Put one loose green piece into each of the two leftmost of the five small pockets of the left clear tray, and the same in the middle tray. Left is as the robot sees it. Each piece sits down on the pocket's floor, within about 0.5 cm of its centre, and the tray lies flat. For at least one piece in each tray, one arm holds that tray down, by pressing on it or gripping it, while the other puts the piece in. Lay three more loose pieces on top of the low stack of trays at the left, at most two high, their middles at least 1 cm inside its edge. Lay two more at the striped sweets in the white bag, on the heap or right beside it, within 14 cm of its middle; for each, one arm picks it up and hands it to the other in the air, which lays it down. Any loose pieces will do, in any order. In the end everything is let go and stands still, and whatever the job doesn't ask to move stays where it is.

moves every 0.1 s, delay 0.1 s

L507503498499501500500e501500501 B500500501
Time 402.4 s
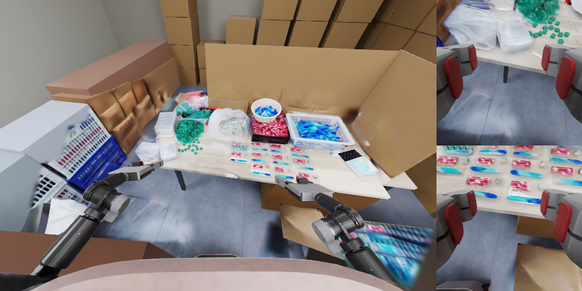C547 R600692358499568573600503499105e604628223 L398686380502565576600495501105e393625241 E500547

R502497502 L528513490495505500500e505500504
R502497502 L553520481490511501500e509499509
L574524471487517502500e512498514
L588524460486522503500e515497515
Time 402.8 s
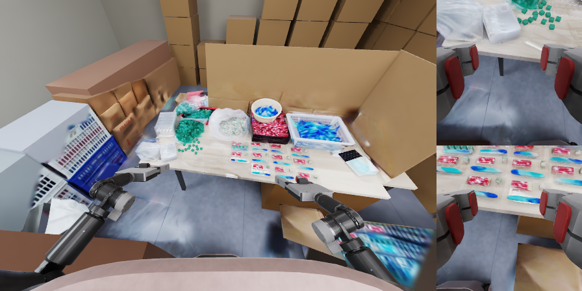C547 R600692358499568573600503499105e604628222 L412691375508572569600497491105e395625244 E500547

L594522447485527504500e518496517
L592516436484530506500e519494518
L583510429486532508500e519493519
L568504428488532509500e518493517
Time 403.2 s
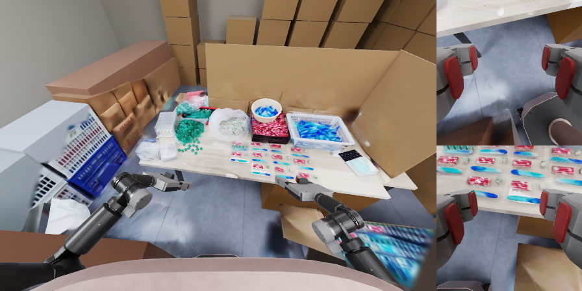C547 R600692358499568573600503499105e604628222 L449700352524586544588500452105e401623252 E500547

L552501431489530509500e518492515
L537498442492527508500e516493513
L523498455494521506500e511495508
L513498472496512503500e507497504
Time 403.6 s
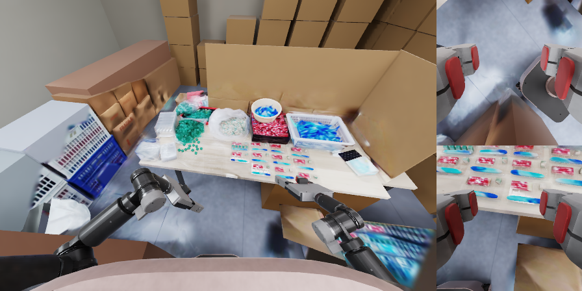C547 R600692358499568573600503499105e604628223 L467700326526594521561501420105e407620258 E500547

L506500488499505501500e503499501
L504501495
L503501496
L502501496
